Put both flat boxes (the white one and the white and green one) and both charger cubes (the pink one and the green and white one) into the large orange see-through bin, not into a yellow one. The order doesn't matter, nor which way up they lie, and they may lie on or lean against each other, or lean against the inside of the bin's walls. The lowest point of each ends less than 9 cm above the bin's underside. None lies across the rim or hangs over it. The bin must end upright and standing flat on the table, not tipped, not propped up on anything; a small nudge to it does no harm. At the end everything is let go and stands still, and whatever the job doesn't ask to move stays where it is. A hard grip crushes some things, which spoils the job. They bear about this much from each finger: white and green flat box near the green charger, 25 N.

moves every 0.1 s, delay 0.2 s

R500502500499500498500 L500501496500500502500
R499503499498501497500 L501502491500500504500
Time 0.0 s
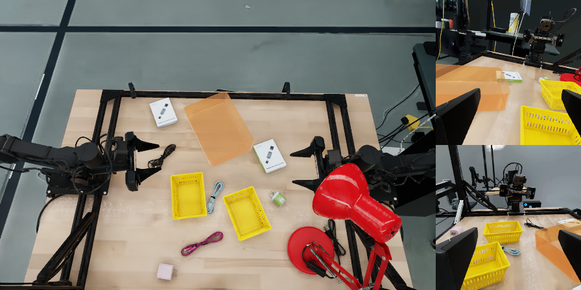C564 R555707329400499502502503600080 L454713338598508519520485403080

R498509497495503489500 L502506472500501512500
R498516494492504481500 L503509456500502520500
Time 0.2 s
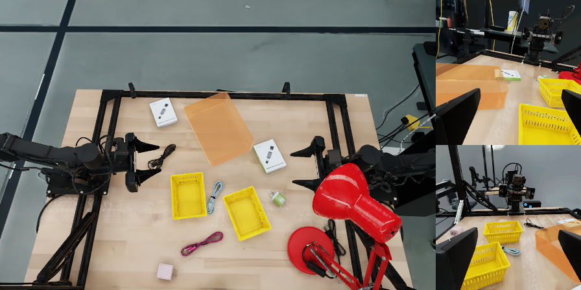C564 R555707329400499502502504600080 L454714337598511518519486403080

R497522493488508474492 L504513441501503527495
R496526492486510470492 L506518432501504532495
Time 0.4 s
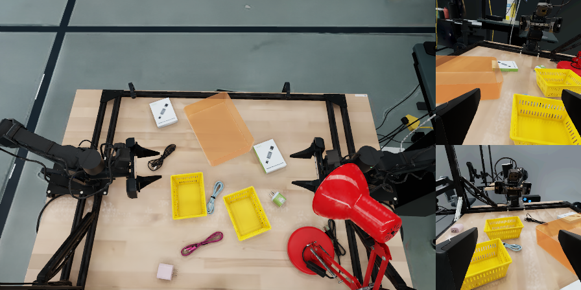C564 R555708328400507504505508600080 L455717331596521517520488403080

R496528491486513468491 L506520427501506534494
R496530490486514467495 L506522427500507534500
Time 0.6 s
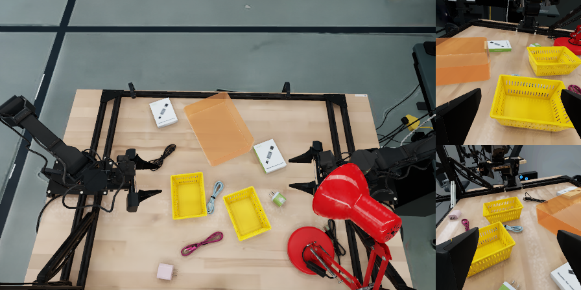C564 R554713326404527508512515598075 L455721319590541516519495402077

R496530490488515467493 L505522426499509534500
R497531490489516467495 L505521425498509533500
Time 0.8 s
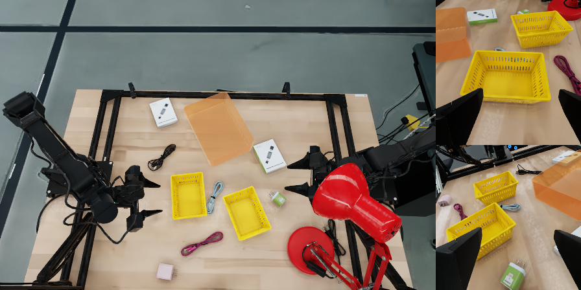C564 R552721324418555513529521593069 L455727301573567512514502401073

R497531489490517468492 L504520425497510533495
R497530489492519468495 L505520425497511533495
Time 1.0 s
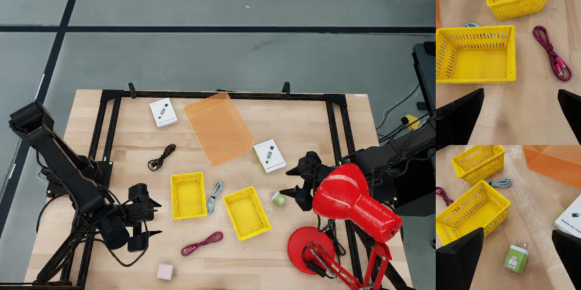C564 R552726322430569515540520589066 L455731291561579509510504401073

R497526491494517472494 L504518433496510530495
R498521492496514477500 L504514440495509526500
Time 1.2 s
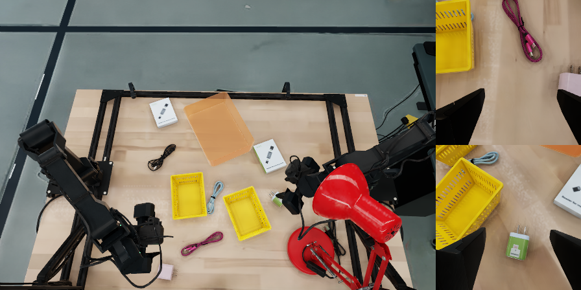C564 R551732320449584518554516582061 L456735276541591505502504400070

R499513496498509486500 L503508461496506516500
R500507498499505492500 L502504478498504509500
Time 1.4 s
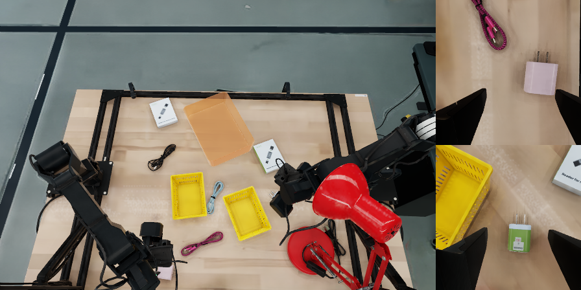C564 R550737318468593519566507575058 L456739263521598501495502400067

R500503499499502497500 L502500492499501503500
L501498496
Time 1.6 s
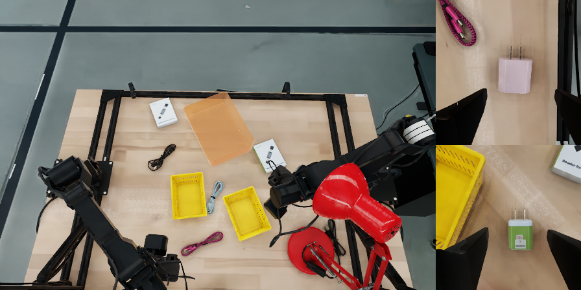C564 R550739317477595519570502571057 L456741257510599499491500400067

L501498498
L501498498
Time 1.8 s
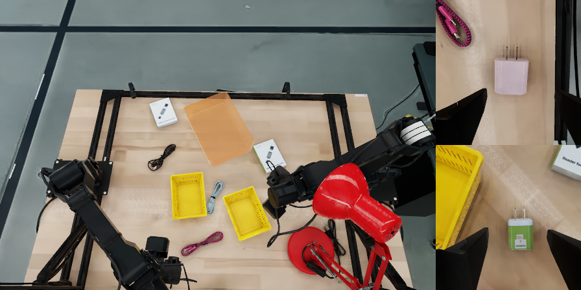C564 R550740317479596519571502571057 L456742256508600499490500400067

L502498498
L502498498
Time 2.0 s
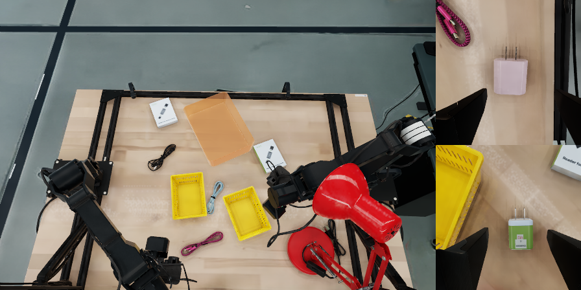C564 R550740317479596519571502571057 L456742256508600498490499400067

L502498498
hold
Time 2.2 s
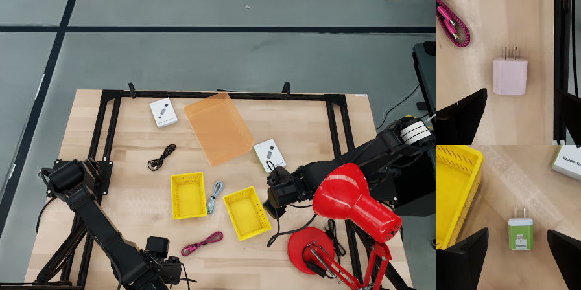C564 R550740317479596519571502571057 L456741256509600498490499400067

hold
hold
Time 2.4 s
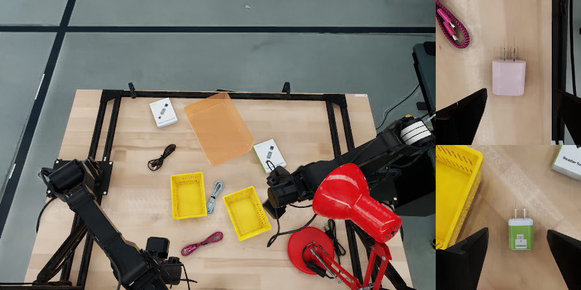C564 R550740317479596519571502571057 L456741255509600498490499400067

R501502500 L501502502500501500500
R501504500 L502504505
R503513499 L505513507501502500500
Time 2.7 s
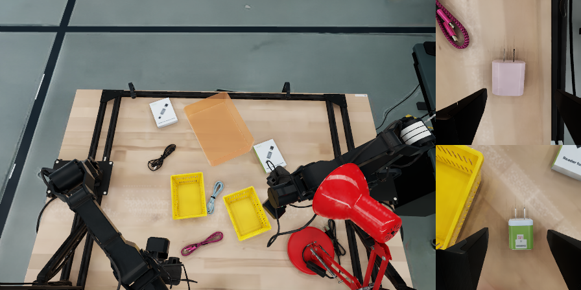C564 R550740317479596519571502571057 L456741255509600498490499400067

R503520498500498500500 L507520508501503500500
R504524498 L505525506
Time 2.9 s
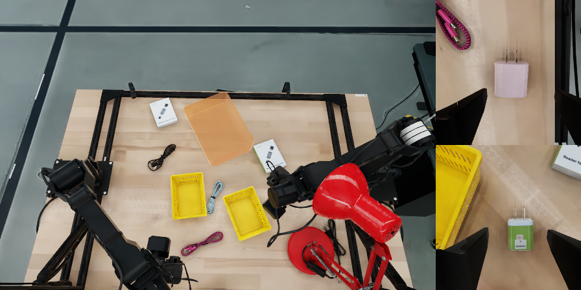C564 R550741317479596519571502571057 L457742256509600498490499401067

R504524498500498500500 L501526502
R503517499500498500463 L500517499500501500463
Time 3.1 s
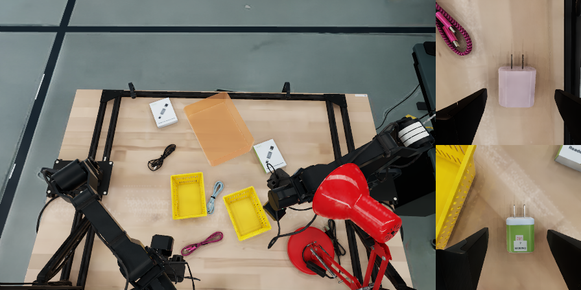C564 R551746317479596519570502571057 L458747258509600498488499401067

R501509499500499500463 L499509499500501500463
R500503499500500500475 L500504500500500500475
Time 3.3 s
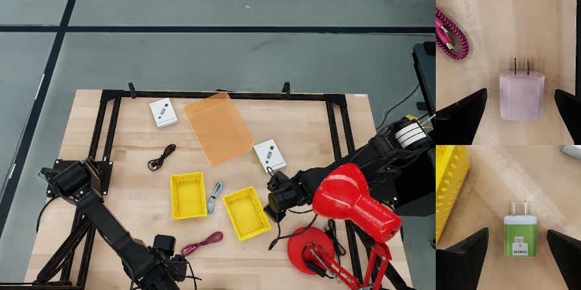C564 R552750316479596519569502572051 L459751258509600498487500401061

R500501500500500500489 L499502501500500500488
R501501500500500500489 L500501500500500500488
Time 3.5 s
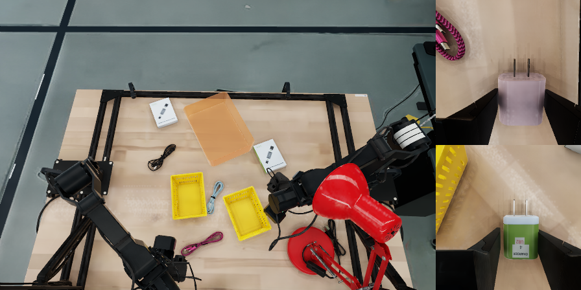C564 R552751316478596518569502573032 L459752258509600498487499401042

R501501500500500500489 L500502500500500500488
L500502500
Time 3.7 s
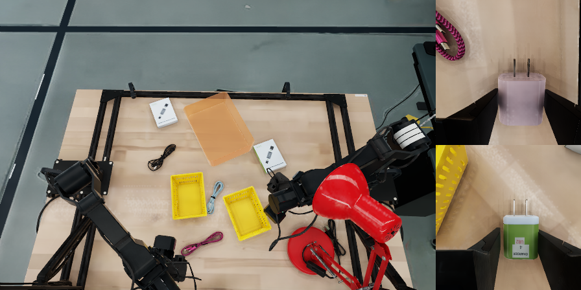C564 R552751316478596518569502573032 L459752258509600498487499401042

L500501500
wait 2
L499502501
R501497500
R501493500
R497474505500503500490
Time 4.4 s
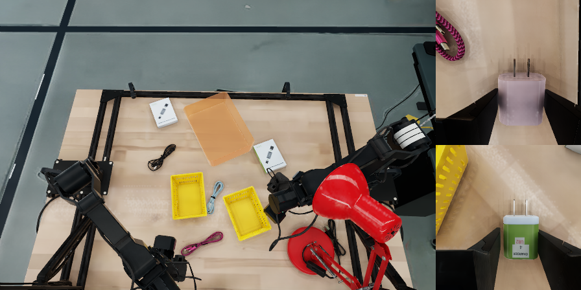C564 R552751316478596518569502573032 L459752258509600498487499401042

R493456511499505500490
R482447527496514500490
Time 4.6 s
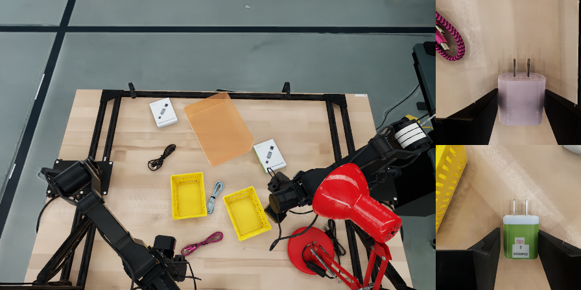C564 R552749316478596518569502572032 L459752258510600498487499401042

R475447541495522499490
R466461552494528500490
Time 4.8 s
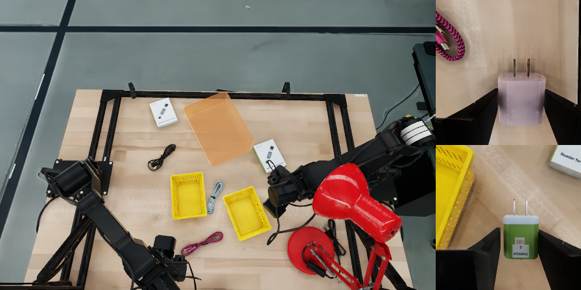C564 R550740320480596519573502568032 L459752258510600498487499401042

R463477556494531499490
R461490557494532499490
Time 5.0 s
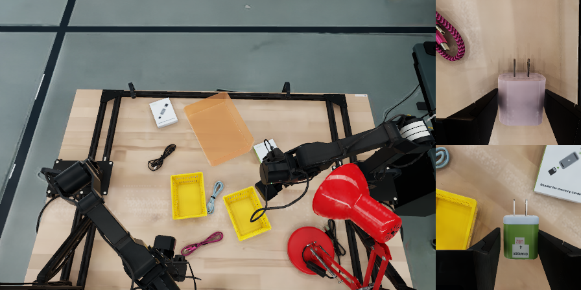C564 R545730329483597518583504555032 L459752258510600498487499401042

R461494558495532499490
R462499558495532499490
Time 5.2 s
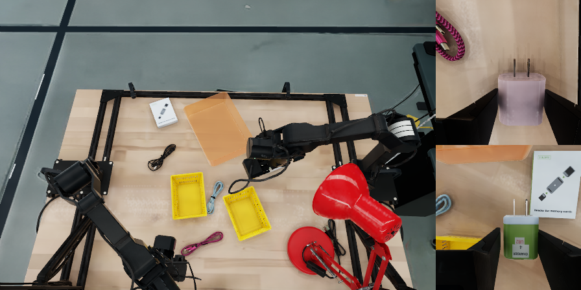C564 R537726341488598517594505535032 L459752258510600498487499401042

R461499559496532499490
R464508554497530499490
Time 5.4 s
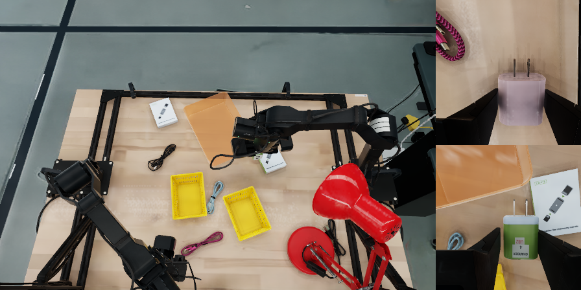C564 R530726352493599516599505513032 L459752258510600498487499401042

R467516549498527498490
R477532532498518499490
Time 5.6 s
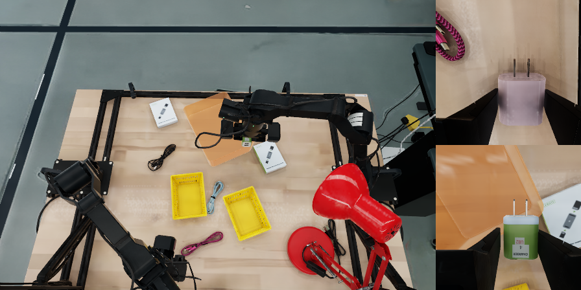C564 R522727364497599514599504491032 L459752258510600498487499401042

R485542520499511500490
R493544508500504500490
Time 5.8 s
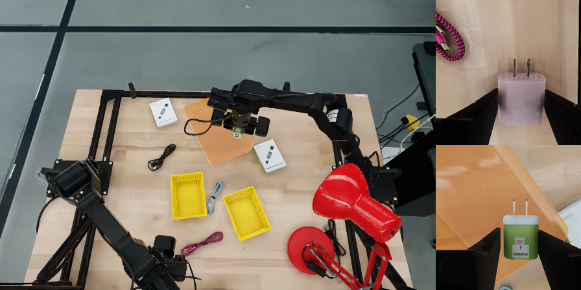C564 R517731373501599513596503474032 L459752258510600498487499401042

R496540502
R499525500 L499498501
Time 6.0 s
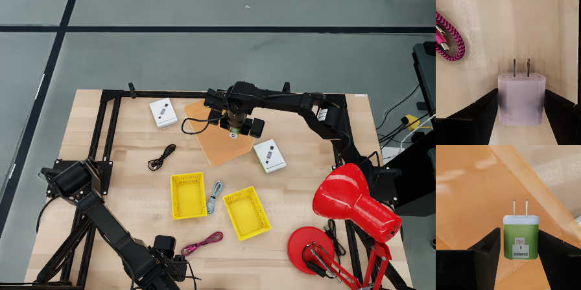C564 R514743376502599512595502467032 L459752258510600498487499401042

R500513500 L499495501
R499503500500500500516 L501482507
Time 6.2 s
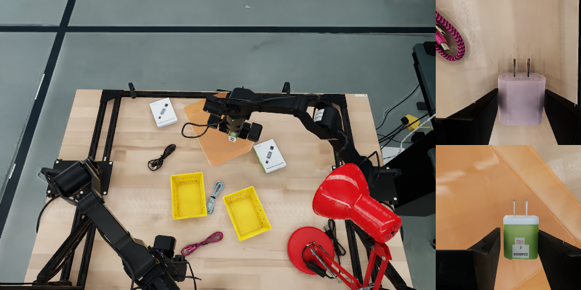C564 R514748376502599512595502467032 L459752258510600498487499401042

R500501500500500500516 L504468513
R498500501500500501513 L511456533500497500490
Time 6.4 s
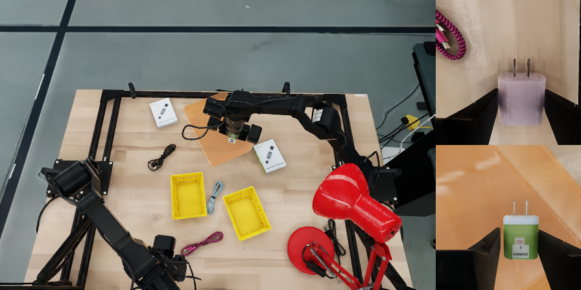C564 R514750376502599512595502467033 L458751259509600498487499401042

R500500500 L517452549500496500490
R500495500 L521459561500495500490
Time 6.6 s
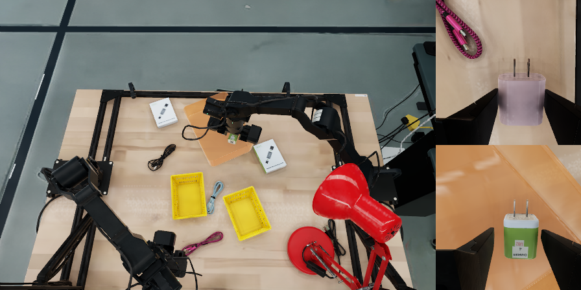C564 R514750376502599512595502467046 L460744262509600498488500401042

R500491500 L522469566500495500490
R503474499500496500500 L522483568501494500490
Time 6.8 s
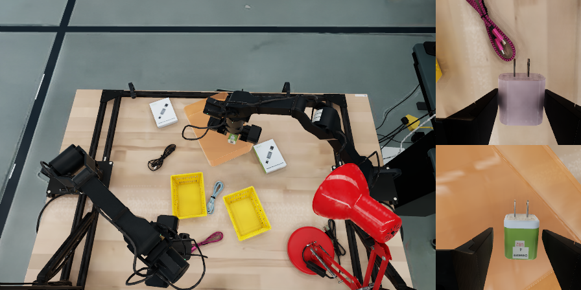C564 R514750376502599512594502467047 L464735273509600499491500400042

R506460498499492500500 L522492568501494499490
R514457496498480502500 L522499567500495500490
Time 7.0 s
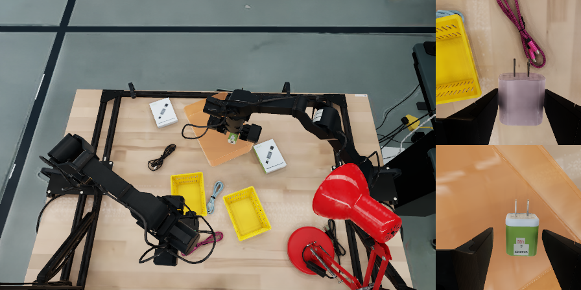C564 R514747376502599512595502468047 L469729286509600499495500400042

R521462494498471503500 L522499567500495500490
R526479493498464504500 L523499568500495500490
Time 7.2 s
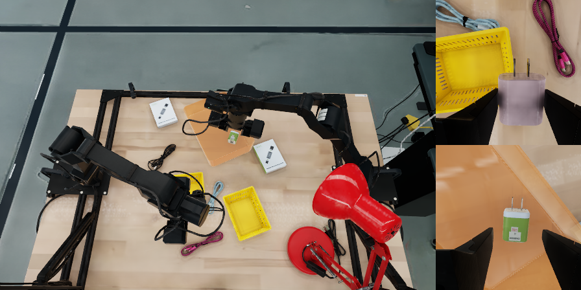C564 R516739376501599511597502476047 L474729300509600500499500400042

R528491493499461504500 L523499568501495500490
R528499491500460504506 L523498567500495499490
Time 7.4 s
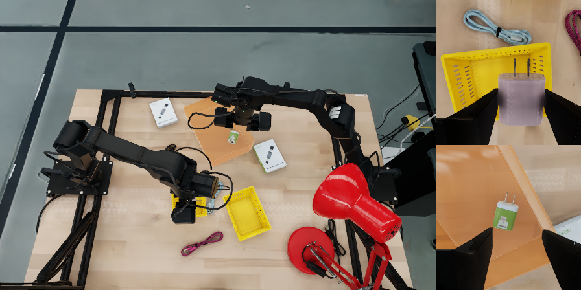C564 R521732374497600509600504497047 L478728313509600500503500400042

R528500492500460505506 L522499568500494499490
R528500492501460506506 L523499568500495500490
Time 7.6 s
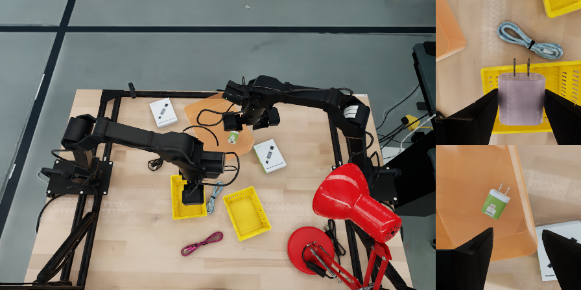C564 R526731373492599506597507525048 L483728327509600501506501400042

R528500493502460507500 L523499568501495500490
R528500492504460508500 L521507562500495500490
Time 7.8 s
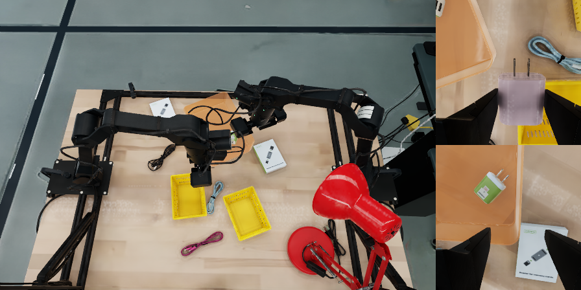C564 R532731371487599503586510550053 L488728340510600501511500401042

R528500492504461508500 L520515558500495500490
R529500492505461509505 L515531540500497500490
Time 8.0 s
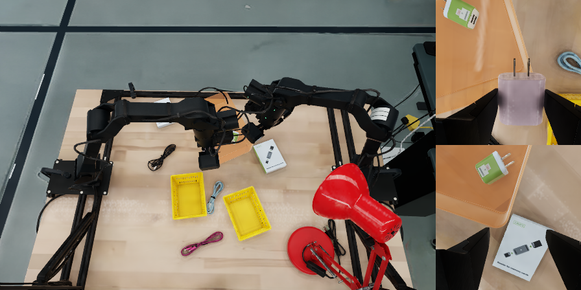C564 R538731370482598501568512572054 L493729354509600502514501401042

R529500492506461509505 L510542524
R528500492507461510505 L504545509
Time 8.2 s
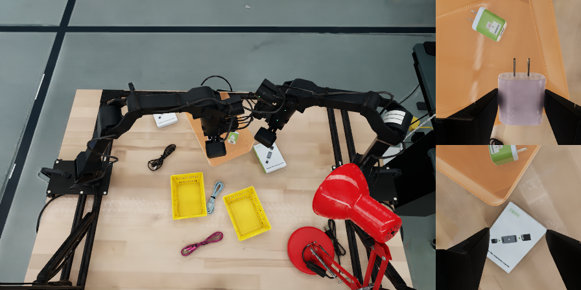C564 R543731368476597498546513588055 L497733364509600502517501402042

R528500492508461510500 L502541502
R527508493509463510500 L501525500
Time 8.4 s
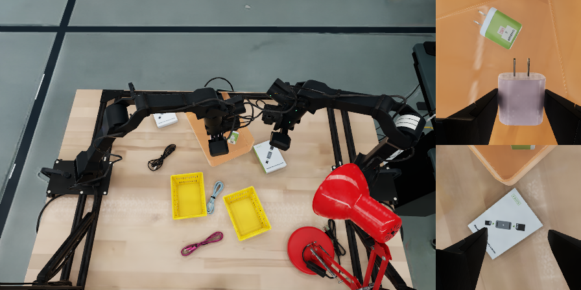C564 R549731366472596494520512597059 L498742368509600502518501402042

R525517494509466510500 L501513499
R517529496506476508500 L501503500500499499516
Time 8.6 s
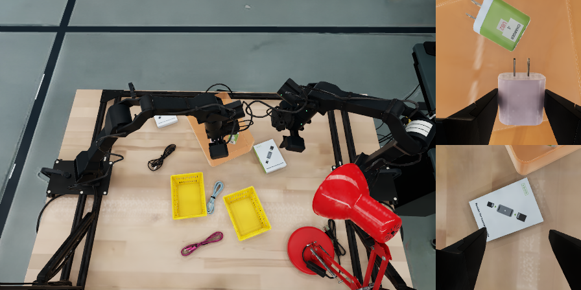C564 R555731365467594491492507599061 L498750368509600502518501402042

R510537498504485505500 L499502500500500500516
R505530499502494502500 L500501500500500500513
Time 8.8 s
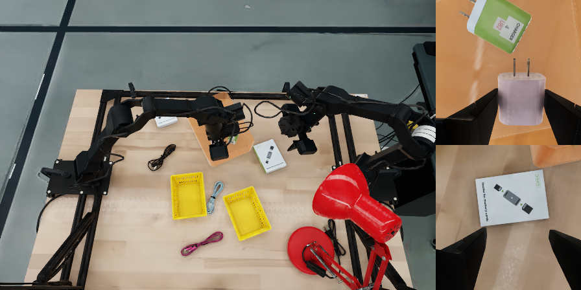C564 R560737363463592488467499594061 L498752368510599502518501402044

R502518500
R500507500
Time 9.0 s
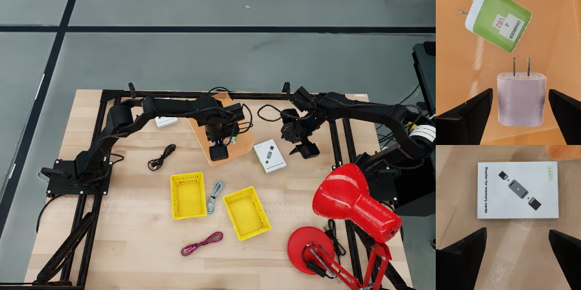C564 R562744363462592488462497593061 L498752368509600502518501402057

R499502500
hold
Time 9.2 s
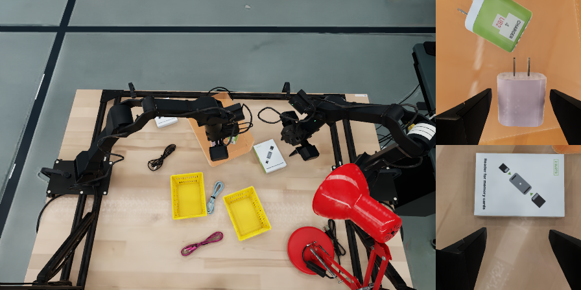C564 R562745363462592488462497592061 L498752368509600502518501402057

hold
R499495499 L500497500
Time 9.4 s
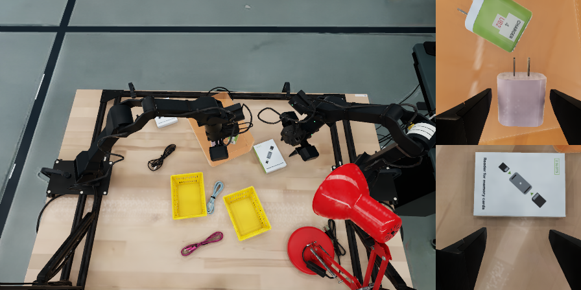C564 R561746363462592488462497592061 L498752368509600502518501402057

R499491497 L500494500
R498497497499500500500 L501483500
R498506497 L500473500
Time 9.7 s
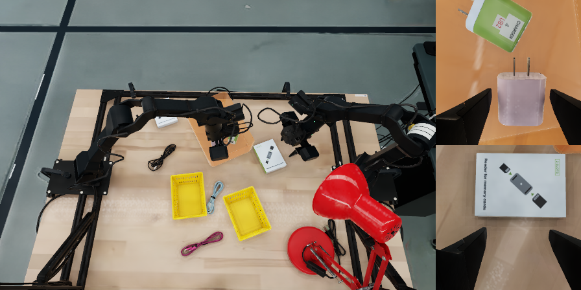C564 R561745363462592487462497592061 L498751368509600502518501402057

R498507498 L508463494504494497493
R499503499 L516459489507489494493
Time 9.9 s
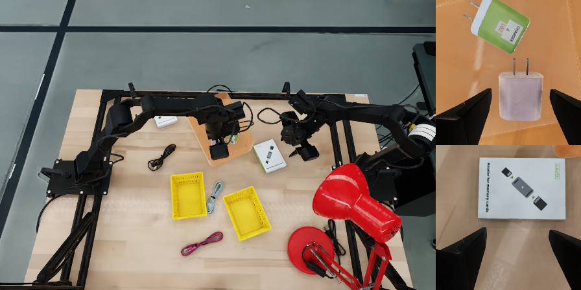C564 R561744362462592487462498593061 L499748368510599503518501402057

L533465481511481488480
L543474475515475484484
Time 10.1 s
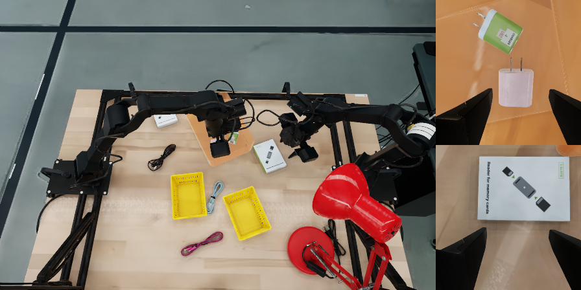C564 R561746362462591487462498592061 L501740367512599505522503403054

L550486471516471479474
L553492470515471476482
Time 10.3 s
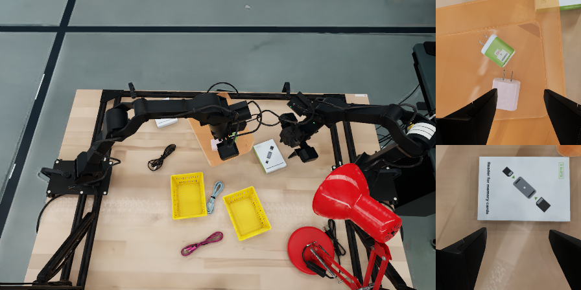C564 R561746362462591487462498593061 L508734363519597516536508407041

L550507472513473475478
L547516474512475475486
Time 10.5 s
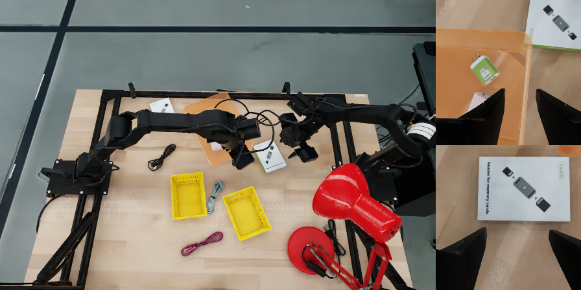C564 R561746362462591487462498593061 L518732356528591532556512418026

L534529480508483481485
L523534489505489487493
